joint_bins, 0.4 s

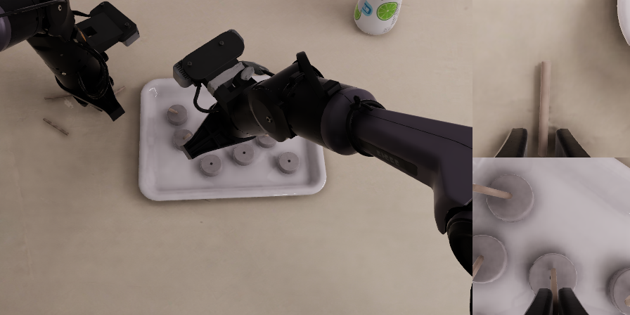R joints 42 121 -74 5 22 -5, 357 17 60, 35 32 -88, 66 -75 0, 3. L joints -14 122 -82 -6 48 39, 410 199 14, 7 -12 -99, -73 -68 3, 16. Camera 6 -1 696, 42 -1 -91, 4 -100 3

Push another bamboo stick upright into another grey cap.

128 129 131 129 124 127 0 128 129 129 128 126 129 37
